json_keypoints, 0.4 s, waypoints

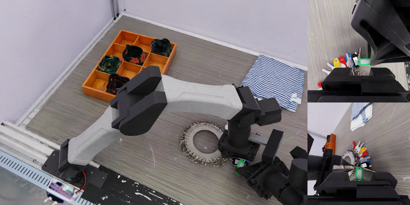R 184 -153 43, 61 50 -62, -9 -73 -68, 18. L 233 -98 30, -13 -32 -94, -98 19 7, 13. Camera -126 -3 719, 53 22 -82, 40 -92 1
{"right": {"points": [111.4, -212.7, 117.5, 185.9, -138.9, 56.1, 182.3, -166.5, 30.3]}, "left": {"points": [248.0, -60.4, 142.6, 216.3, -95.2, 30.9, 248.8, -101.6, 28.6]}}

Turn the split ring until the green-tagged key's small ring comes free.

{"right": {"points": [110.0, -212.0, 116.9, 181.7, -143.1, 49.0, 180.1, -157.7, 35.5]}, "left": {"points": [250.5, -66.2, 144.9, 220.1, -106.1, 34.6, 253.6, -112.8, 33.1]}}
